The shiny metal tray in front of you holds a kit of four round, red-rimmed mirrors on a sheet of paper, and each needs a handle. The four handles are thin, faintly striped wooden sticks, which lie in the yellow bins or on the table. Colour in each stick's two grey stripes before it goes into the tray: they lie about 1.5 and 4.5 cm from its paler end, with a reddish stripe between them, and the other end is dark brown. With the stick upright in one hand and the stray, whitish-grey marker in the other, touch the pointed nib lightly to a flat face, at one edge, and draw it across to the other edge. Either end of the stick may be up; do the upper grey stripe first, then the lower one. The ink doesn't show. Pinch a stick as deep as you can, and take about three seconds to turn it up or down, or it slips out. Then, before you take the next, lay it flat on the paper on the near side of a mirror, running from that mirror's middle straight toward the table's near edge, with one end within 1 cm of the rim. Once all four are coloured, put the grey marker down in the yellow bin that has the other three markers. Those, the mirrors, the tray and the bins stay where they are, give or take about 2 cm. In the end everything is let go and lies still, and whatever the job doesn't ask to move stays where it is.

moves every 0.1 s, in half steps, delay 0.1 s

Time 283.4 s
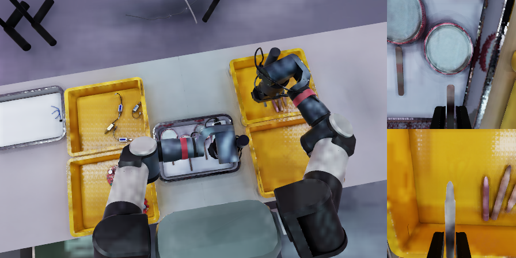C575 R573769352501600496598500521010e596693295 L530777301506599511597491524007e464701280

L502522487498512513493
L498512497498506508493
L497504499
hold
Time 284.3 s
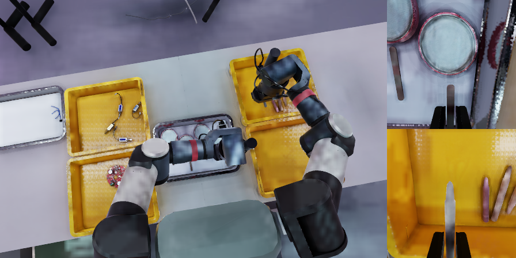C575 R573771352501600497598500522010e595694295 L531782299498600510599500517007e471701278

R499564498 L496534493
R498562497 L497528495
R497552499 L498524497
R498536501 L501516497
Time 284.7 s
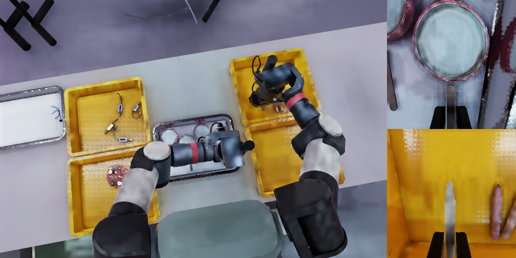C575 R573783351501600496598500522010e590697295 L530788298498600510599500517007e472703276

R498526501501502502491 L501512497
R499512503 L501506497
L499504498
hold
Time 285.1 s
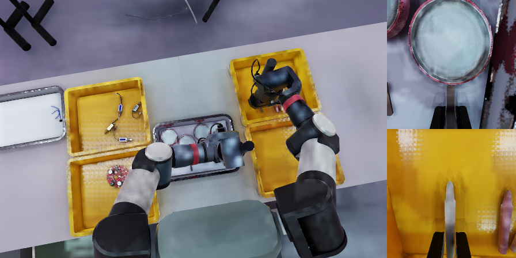C575 R573787351501600496598500521010e586699296 L530789298498600509599500517007e473704276

hold
L499502498502500499514
L499502498502500499507
hold
hold
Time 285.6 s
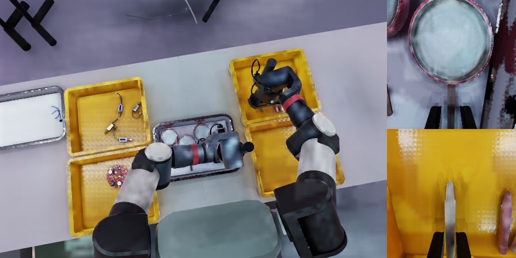C575 R573787352500600497598500521010e586699296 L530790298499599510599500517015e472704276

R500504500 L500482500498500501504
R498510501 L498464501
R498512501 L489432509497498499507
R498512501 L475412512496498498500
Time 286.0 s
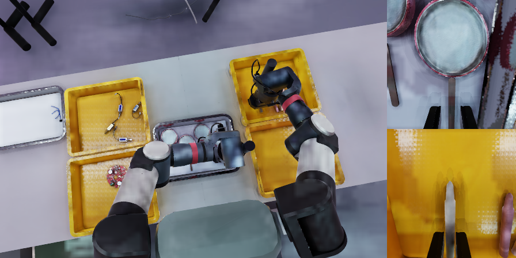C575 R573788352500600497598501521010e585699296 L530785297498600508599500517018e470702278

R500510500 L448406525496500498506
R500508500 L424412532495500498500e416454538
L412434539e415460528
L413452540498500501500
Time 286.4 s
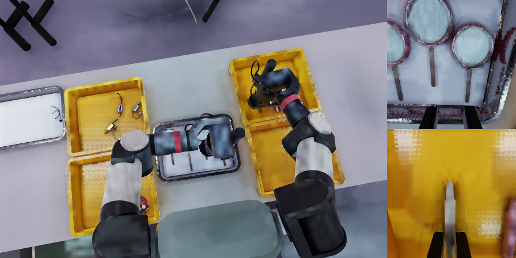C575 R573790352500600497598501521010e583699296 L520769300500600504599500517024e459696284

L424466532496500500500
L435470528
L454478519497498499505
L467482514498498501505
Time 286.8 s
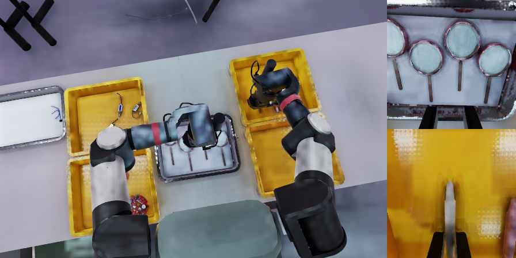C575 R573790352500600497598501521010e583699297 L504761307500600501599500517025e444691285

L484490509
L496494505
hold
hold
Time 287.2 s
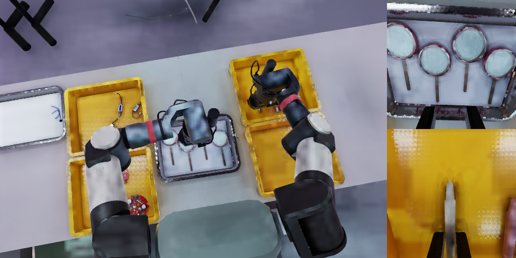C575 R573790352500600497598501521010e583699296 L501760308499600500598501518029e441690286

R500498500500500500514
R500498500502500499511
R502500499500500500508
R505502497
R499482498
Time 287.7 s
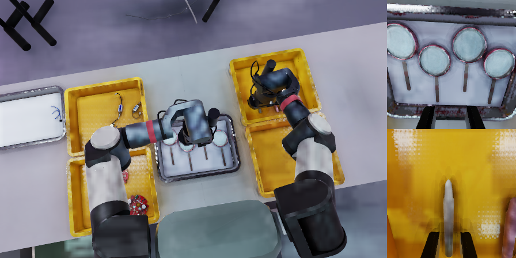C575 R573790352501600497598500521020e584699296 L501759308499600500598501518029e441690286

R496462500
R506436494503500498505
R507416489503500498505
R510408485504500500506
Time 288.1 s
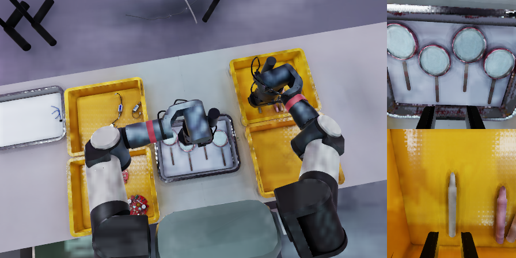C575 R572783351500600497598500521021e590698295 L501759308499600500598501518029e441690286

R511410482
R509424483
R507436489
R504454491
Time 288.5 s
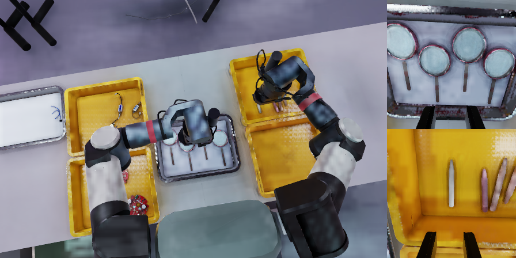C575 R573763348500600499598500521027e602692292 L501759308499600500598501518029e441690286

R503466494503500501500
R504484495
R505496497
hold
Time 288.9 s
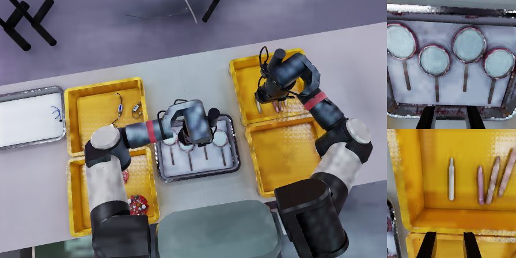C575 R574758347500600501598500521027e605690291 L501759308499600500598501518029e441690286

hold
hold
hold
hold
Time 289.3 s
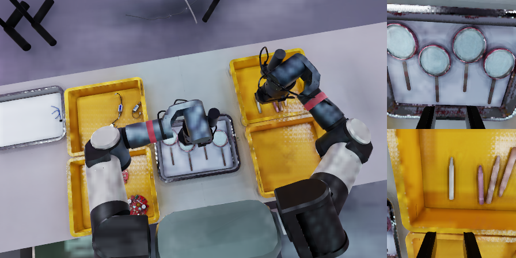C575 R574758347500600500598500521027e605690291 L501759308499600500598501518029e441690286

hold
hold
hold
hold
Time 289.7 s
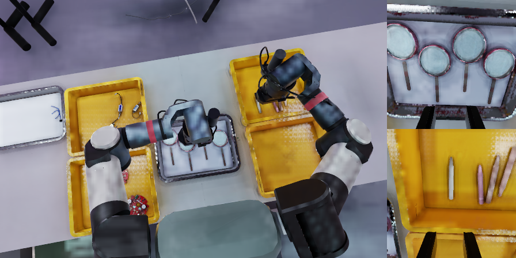C575 R574758347500600500598500521027e605690291 L501759308499600500598501518029e441690286

hold
hold
hold
hold
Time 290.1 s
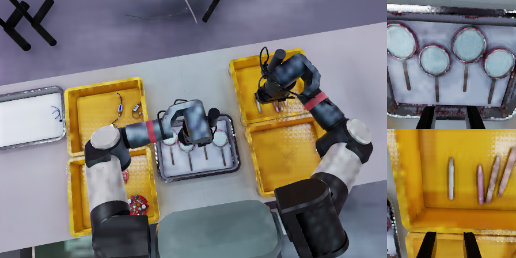C575 R574758347500600500598500521027e605690291 L501759308499600500598501518029e441690286

done
